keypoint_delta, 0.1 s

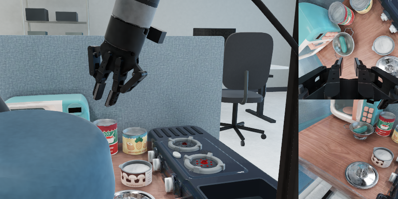R -90 103 555, -36 92 16, 83 39 -40, 24. Camera 287, 0 20 98, 100 0 0

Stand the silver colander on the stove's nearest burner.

R516586507476479508472490512
